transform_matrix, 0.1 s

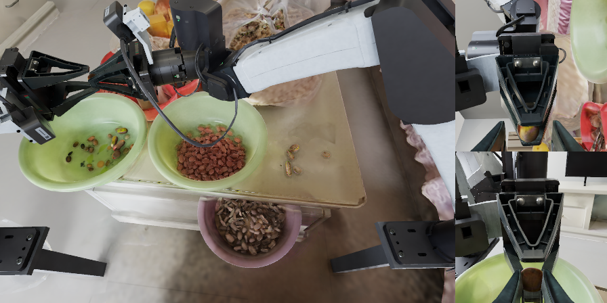R 238 188 183, -23 97 -2, 97 23 -2, 16. L 234 209 184, 23 -97 -1, -1 1 -100, 34. Camera -68 -20 437, 53 -2 -85, -2 -100 1
right matrix: 0.013 0.972 -0.233 0.238 0.019 0.233 0.972 0.188 1.000 -0.017 -0.015 0.183; gripper: 0.016
left matrix: -0.973 -0.008 0.230 0.234 -0.230 0.008 -0.973 0.209 0.006 -1.000 -0.010 0.184; gripper: 0.034

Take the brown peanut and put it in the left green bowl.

right matrix: 0.014 0.972 -0.233 0.239 0.022 0.233 0.972 0.187 1.000 -0.019 -0.018 0.182; gripper: 0.014
left matrix: -0.971 -0.008 0.237 0.234 -0.237 0.008 -0.971 0.209 0.006 -1.000 -0.010 0.185; gripper: 0.028
